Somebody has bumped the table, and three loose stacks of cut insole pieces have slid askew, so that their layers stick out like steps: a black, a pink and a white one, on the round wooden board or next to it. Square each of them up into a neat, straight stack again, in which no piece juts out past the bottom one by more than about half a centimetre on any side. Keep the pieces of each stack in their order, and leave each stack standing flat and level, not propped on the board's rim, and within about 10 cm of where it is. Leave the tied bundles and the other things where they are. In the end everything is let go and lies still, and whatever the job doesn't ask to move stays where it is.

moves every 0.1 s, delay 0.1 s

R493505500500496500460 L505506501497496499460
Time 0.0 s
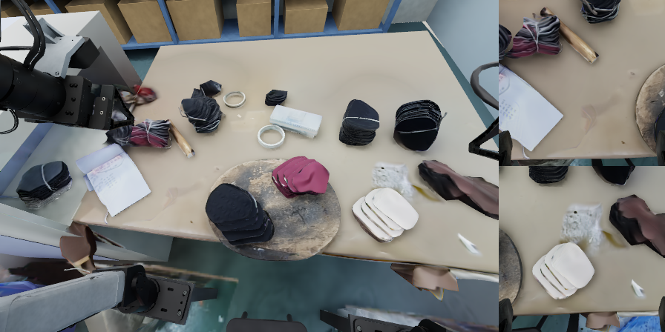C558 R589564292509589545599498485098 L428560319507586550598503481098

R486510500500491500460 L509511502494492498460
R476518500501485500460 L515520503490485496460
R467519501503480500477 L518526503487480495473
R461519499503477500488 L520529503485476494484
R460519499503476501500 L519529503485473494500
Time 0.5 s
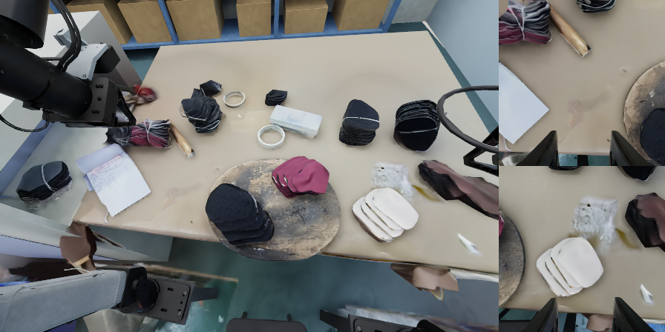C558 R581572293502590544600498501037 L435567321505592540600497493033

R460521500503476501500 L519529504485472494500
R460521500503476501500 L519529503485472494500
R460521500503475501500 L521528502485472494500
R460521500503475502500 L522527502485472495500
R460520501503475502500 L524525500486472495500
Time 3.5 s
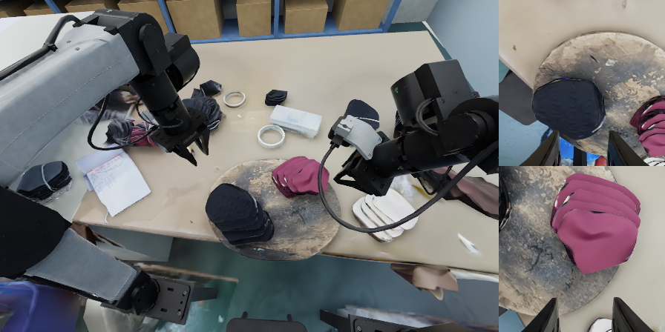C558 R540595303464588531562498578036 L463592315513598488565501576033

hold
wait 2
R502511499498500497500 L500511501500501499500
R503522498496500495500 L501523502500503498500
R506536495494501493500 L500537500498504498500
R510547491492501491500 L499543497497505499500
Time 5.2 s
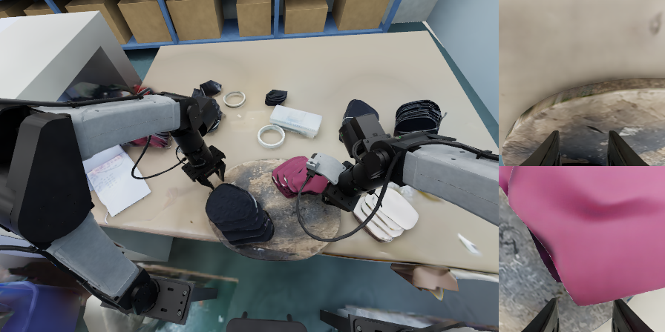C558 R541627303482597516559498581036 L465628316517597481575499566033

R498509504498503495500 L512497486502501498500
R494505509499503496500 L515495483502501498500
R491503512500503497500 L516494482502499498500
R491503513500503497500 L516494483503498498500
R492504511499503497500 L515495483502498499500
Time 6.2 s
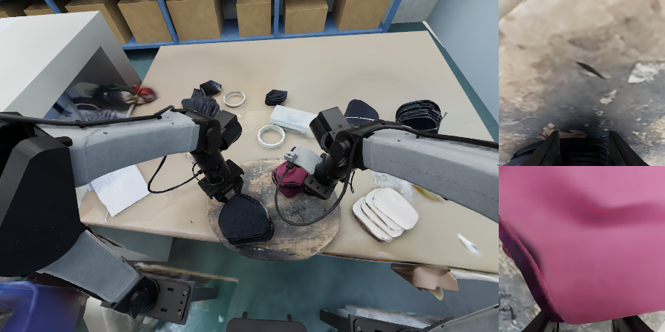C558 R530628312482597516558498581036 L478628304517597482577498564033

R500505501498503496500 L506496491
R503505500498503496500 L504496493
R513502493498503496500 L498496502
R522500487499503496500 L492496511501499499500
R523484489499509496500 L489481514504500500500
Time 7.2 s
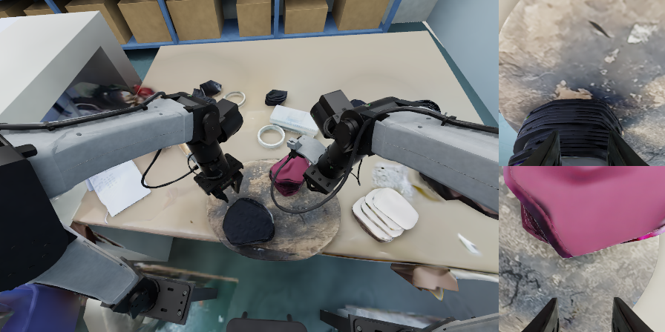C558 R532614309488599512572501569052 L477615303514597480575503566052

R537463503498526495515 L504455506508498504540
R547473506499525495500 L511458509510498503526
R551481506500523495500 L513462511510498502515
R552486504499522495500 L518472512509498503500
R552487503498521495500 L524481512507497504500
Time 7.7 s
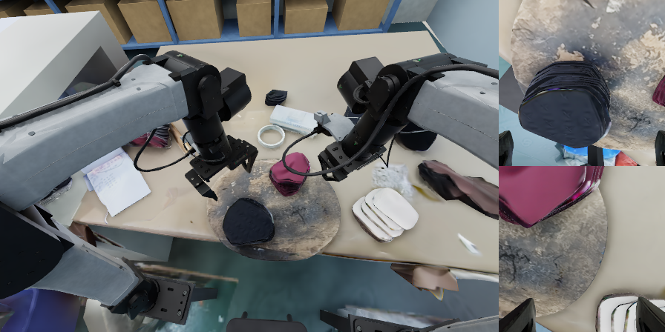C558 R544604311493599510588502548068 L481600303511598485575501566097

R551489502498520495500 L527489512506497505500
R551492503497520495500 L527493511505497505500
R552496502496520495500 L527494512506496505500
R551499502495520495500 L526495512506496504500
R551502500493520495500 L522496511506497504500
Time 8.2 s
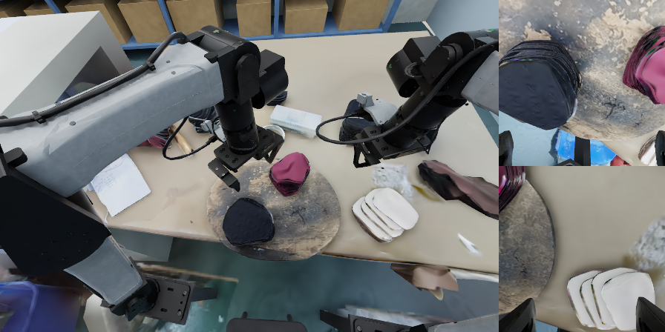C558 R564599314497599510597501523068 L495595306508599490574501567097

R551502499493520496500 L519497511505497504500
R551501500494519496500 L516497510505497504500
R551501498494519496500 L510498509505498503500
R551501497493520496500 L503498508504498502500
R550502495493519497500 L498498507504499502500
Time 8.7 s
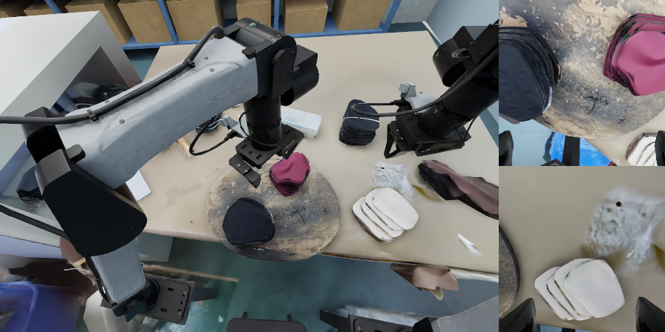C558 R582598316499600505600501500068 L502595307505600492573502568097

R551503492493520497500 L497498507504499501500
R549504488492521498500 L497499506503499501500
R544504486492519498500 L497499506503499501500
R527505480492520498500 L497499505
R512506475493519498500 L498499504
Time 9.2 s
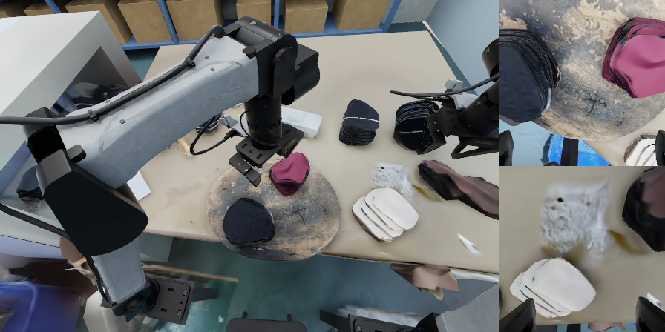C558 R598598314499600500597501476068 L502595308504600493572502569097

R503505472492518498500 L498499503
R501504472493515499500
R500498476495514498500
R499496477496513498500
R498497479496512498500
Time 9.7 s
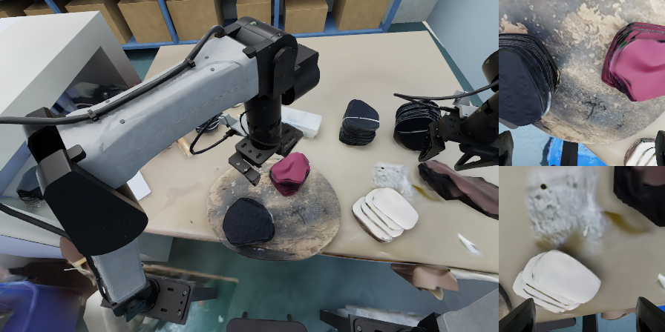C558 R597601309497600495593501463068 L502595308503600494572502569097

R496498479496511498500
R495499480496510498500
R496498481496510498500
R495498483496509498500
R497498485496507498500
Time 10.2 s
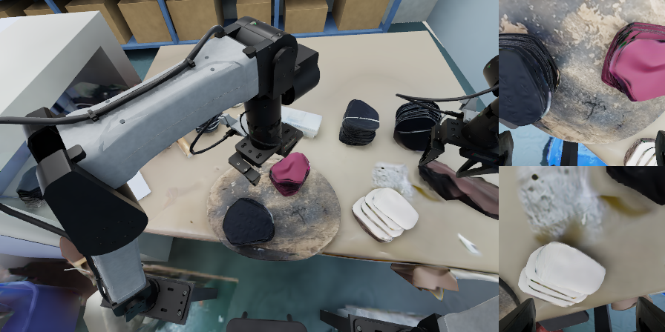C558 R595600306496600493588500452068 L502595308503600494572502569097

R498499486497505498500
R500499486497503498500
R500499486497502498500
R500498487497502498500
R500498487497502498500
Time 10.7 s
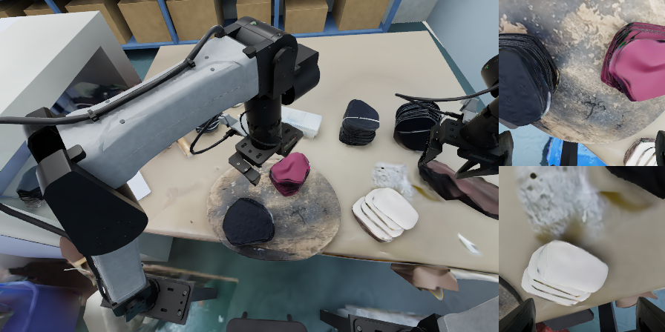C558 R594601305496600492587500450068 L502595308503600494572501569097

R500498490498502499500
R501499493
R502500495
R502501497
R502501498
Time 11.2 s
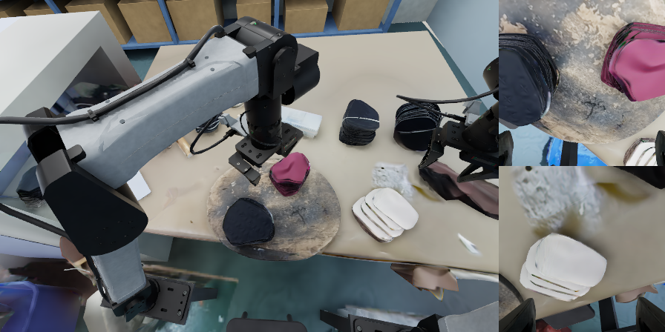C558 R594600303497600492586499449068 L502595308503600494572501569097

R501501499
hold
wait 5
R501509500499507500500 L495500493500501501500
R503517500498514501500 L489499486
R504530501497520502500 L482497478502502502500
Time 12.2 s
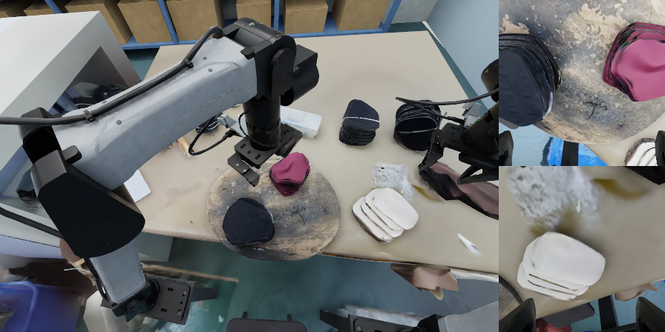C558 R594601302496599489584497446068 L500595307503600494572502569097

R506539504498523502500 L478495473503502502500
R505535503498520503500 L483496478503502502500
R503538501497520505500 L481497478503501503500
R503542503497521506500 L477500476503501504500
R501539502497518506500 L480501478503501504500
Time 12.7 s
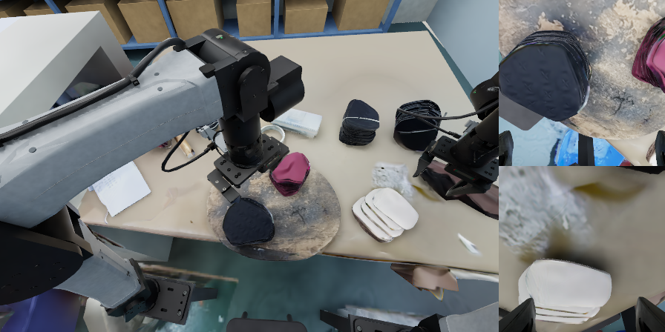C558 R597614302494599490567496426068 L491593295502600496575501566097

R499541501496520506500 L480498478504501504500
R498542502497521506500 L477499476504501504500
R498538502497519506500 L480501479503501504500
R498535499497520507500 L479499478504500504500
R498532500498522507500 L476500475504500505500
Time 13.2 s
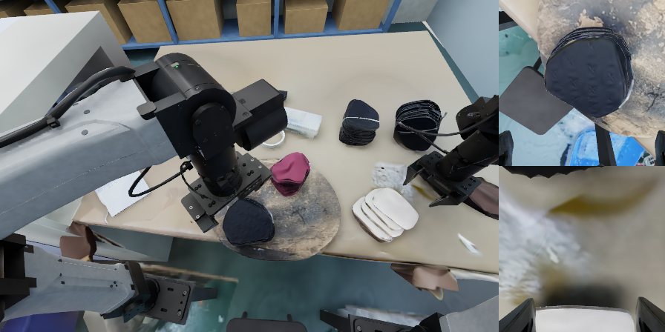C558 R597626301489599489551496414068 L483591286501600499577500564097

R498526501498519506500 L479501479503500505500
R497523501498517506500 L478499478503500505500
R497520502499515506500 L475500475503500506500
R497516502499511505500 L480501481502500505500
R491509501500506504500 L484500486503499504500
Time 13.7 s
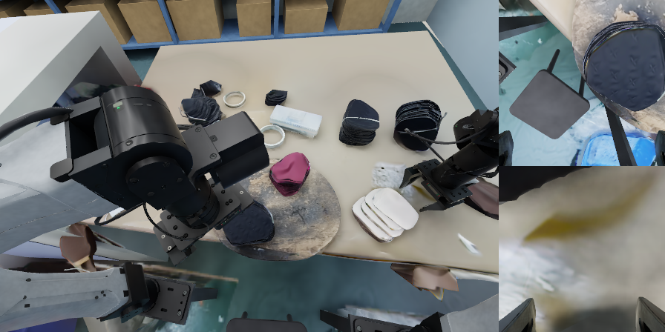C558 R597632301484598491531497405068 L474590274499600503579499561097

R485503503502501502500 L485502488503499505500
R483501499502499500500 L488503491502499505500
R482498498503497498500 L492502497502498504500
R481496497503497497500 L496502501501498504500
R481497497503497498500 L497503501501499504500
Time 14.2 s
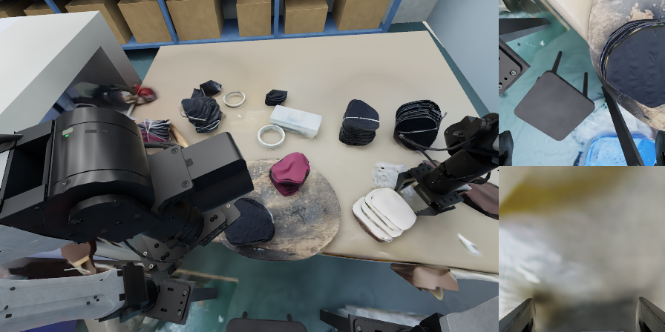C558 R591633298484598491531496405068 L471589270499600505579498562097

R481499496502497498500 L497503501501499504500
R482500496502497498500 L497503501501499504500
R482500496502497498500 L498503501500499504500
R483499497503497498500 L499502501
R486499498503498498500 L500502501
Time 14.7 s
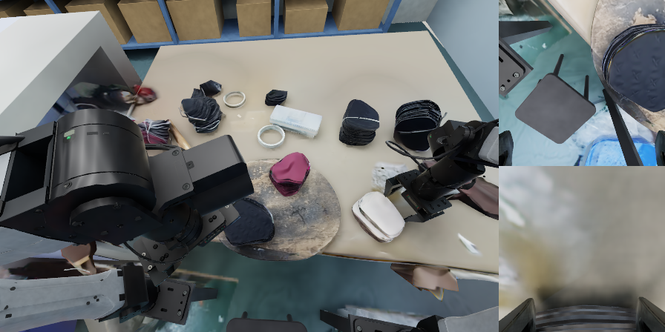C558 R583633294485598490536496407068 L470590270496600505578500562097

R489499499502499498500
R493500501
R495501502
R505501506
R513500510501499499500
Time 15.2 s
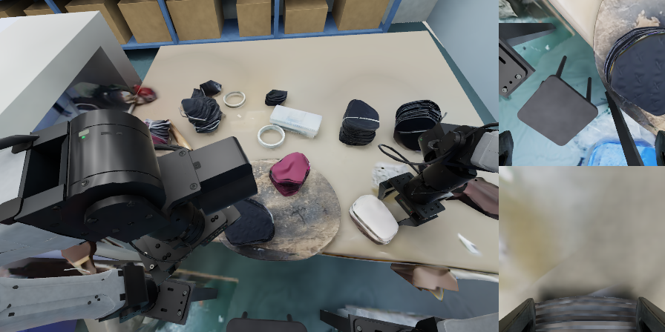C558 R580633293486599490536496407068 L470590271494600505578501562097

R515486513503498498500
R516472516506498496500
R510462512505498495500
R506454508505498494500
R502450508506498493531
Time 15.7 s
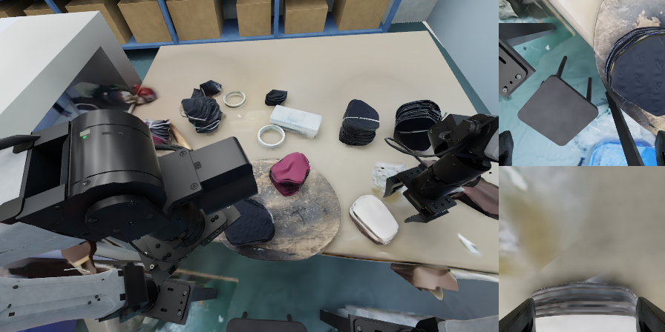C558 R582625293488599490536495407068 L470590271494600505578501562097

R499451507506499493531
R498463508505499494515
R497466509505500495500
R496468508504500495500
R494468508505500495500
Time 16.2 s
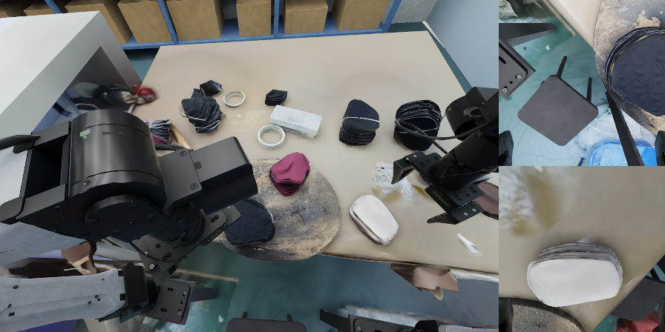C558 R580609291494599490537493407098 L470590271494600505578501562097

R495471509506500495500
R496475508505501496500
R497479507504501496500
R497482507504500497500
R497484507505500497500
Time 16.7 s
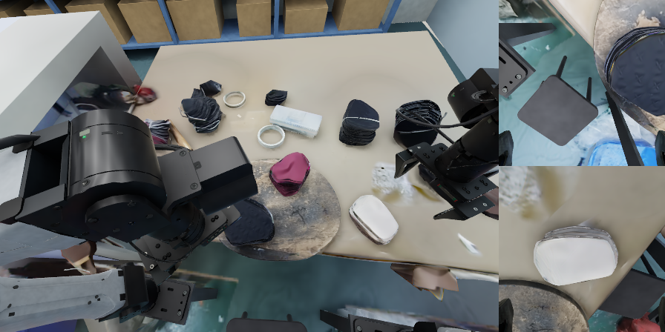C558 R578601291497600492537494407098 L470590271494600505578501562097

R498484508505500497500
R498484507504500497500
R498484507504500497500
R498486508504500497500
R499488508505500498500
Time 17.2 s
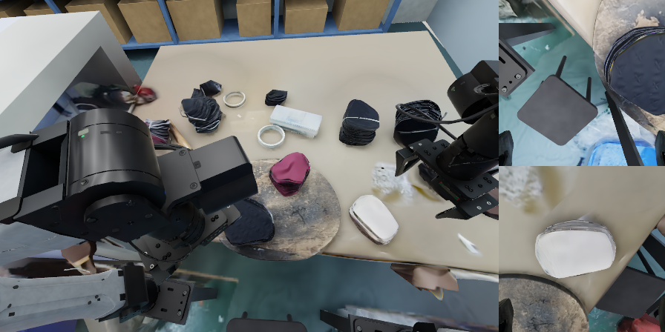C558 R577598290499600492537493407098 L470590271495600505578501562097

R500490508504499498500
R501491508504499499500
R501492508504499499500
R500493508504499499500
R501493508504499499500
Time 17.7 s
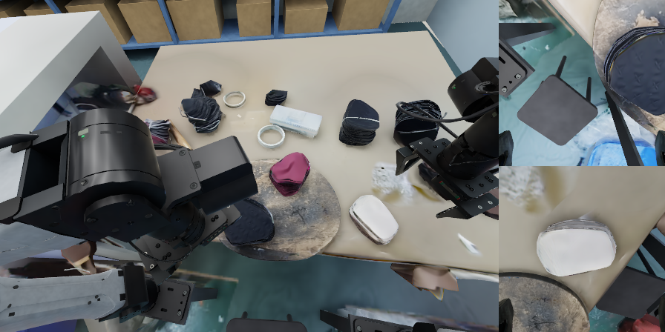C558 R576597291499600494536494407098 L470590271495600505578501562097

R500494506503499499500
R500496504
R500498502
hold
hold
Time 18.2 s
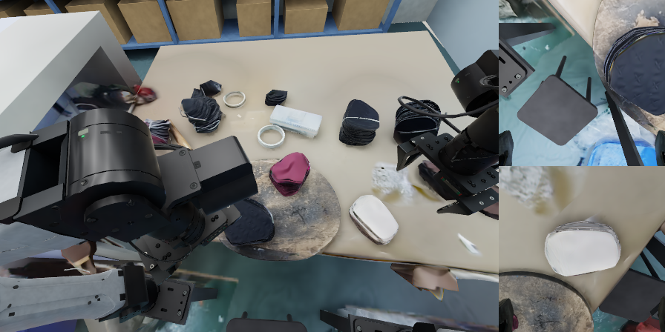C558 R576596292500600496537496407098 L470590271495600505578501562097

hold
hold
hold
hold
hold
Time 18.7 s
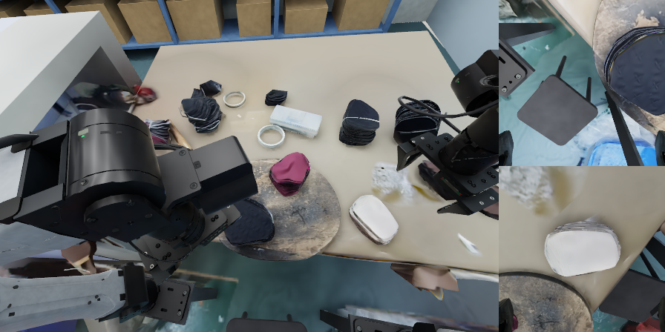C558 R576596292500600496537496407098 L470590271495600505578501562097

hold
hold
hold
hold
hold
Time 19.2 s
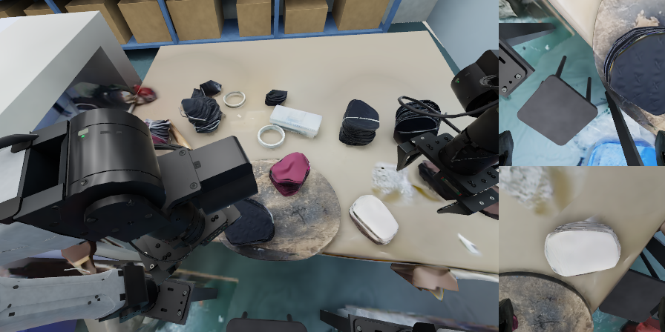C558 R576596292500600496537496407098 L470590271495600505578501562097

done
